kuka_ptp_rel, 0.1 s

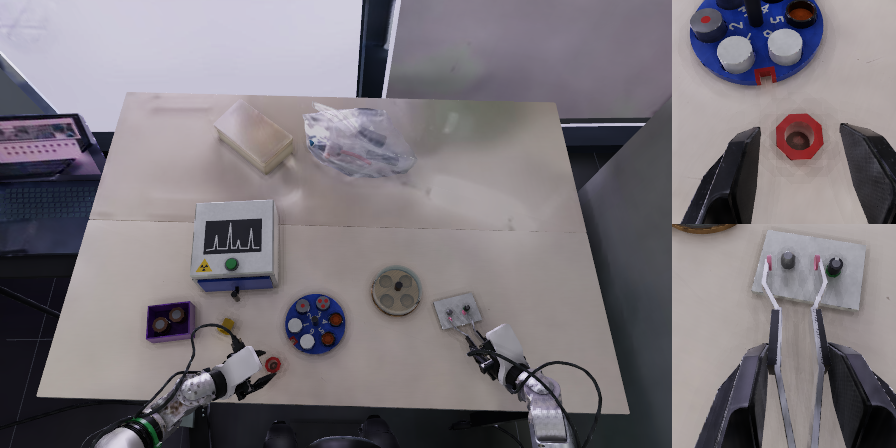R joints 14 -65 -21 -17 47 46 35, 257 -281 55, 62 33 -71, 45 -89 -1, 30. L joints -8 107 -46 -29 -61 -14 -19, 210 152 55, 40 -66 -63, -85 -52 1, 44. Camera 78 15 985, 43 0 -90, 2 -100 0

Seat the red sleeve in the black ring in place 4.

R: GRIP(27.6)
L: PTP_REL {A1 -0.01, A2 0.16, A3 0.02, A4 -0.16, A5 -0.08, A6 0.00, A7 0.09}
L: GRIP(44.1)
